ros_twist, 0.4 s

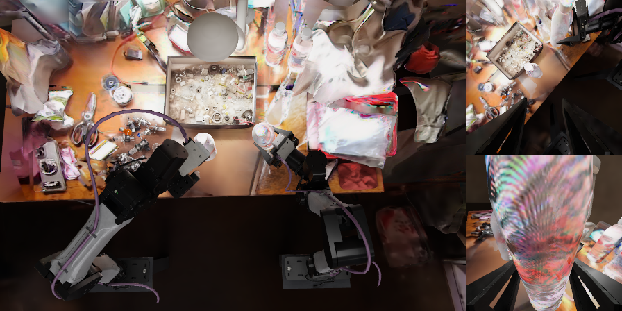R 385 -151 173, 66 74 -10, 75 -64 19, 62. L 266 56 347, 38 -34 -86, -76 -65 -8, 51. Camera 83 -57 1254, 22 0 -97, -2 -100 0

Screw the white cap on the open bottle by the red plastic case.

right_twist: {linear: {x: 0.043, y: -0.139, z: -0.012}, angular: {x: 0.19, y: 0.13, z: -0.02}}
right_gripper: {position: 0.022}
left_twist: {linear: {x: 0.035, y: 0.056, z: 0.010}, angular: {x: -0.09, y: -0.06, z: 0.19}}
left_gripper: {position: 0.052}
